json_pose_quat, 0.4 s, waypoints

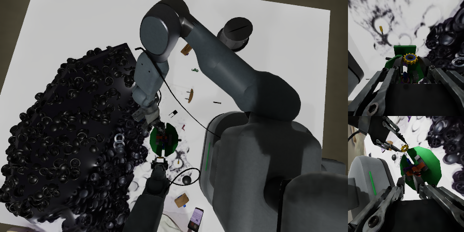R 311 -89 243, -32 52 -79, 76 -36 -54, 23. L 305 59 166, 8 -25 -97, 99 13 5, 40. Camera 246 -89 1187, 2 -12 -99, -99 -16 0
{"right": {"position": [0.311, -0.089, 0.243], "rotation": [0.322, -0.825, -0.465, 0.010], "gripper": 0.023}, "left": {"position": [0.305, 0.059, 0.166], "rotation": [0.113, 0.658, 0.742, -0.065], "gripper": 0.040}}

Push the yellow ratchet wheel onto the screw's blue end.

{"right": {"position": [0.313, -0.095, 0.239], "rotation": [0.330, -0.821, -0.465, 0.006]}, "left": {"position": [0.294, 0.032, 0.174], "rotation": [0.110, 0.667, 0.732, -0.082], "gripper": 0.000}}
